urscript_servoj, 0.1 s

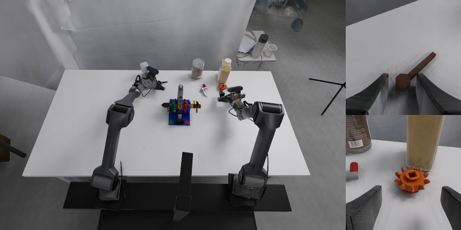R joints 7 130 -58 -22 -46 8, 536 -309 47, 93 16 -34, 17 -98 0, 69. L joints -13 146 -116 -44 20 54, 627 104 17, 66 -38 -65, -52 -86 -2, 28. Camera -173 38 927, 52 -2 -85, -1 -100 2
servoj([0.1225, 2.2686, -1.0134, -0.3921, -0.7996, 0.1452]) # right
rq_move(89) # right
servoj([-0.2309, 2.5476, -2.0232, -0.7672, 0.3464, 0.9356]) # left
rq_move(186) # left

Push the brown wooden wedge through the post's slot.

servoj([0.1202, 2.2733, -1.0097, -0.3851, -0.8060, 0.1392]) # right
rq_move(86) # right
servoj([-0.2339, 2.5479, -2.0295, -0.7670, 0.3535, 0.9261]) # left
rq_move(188) # left
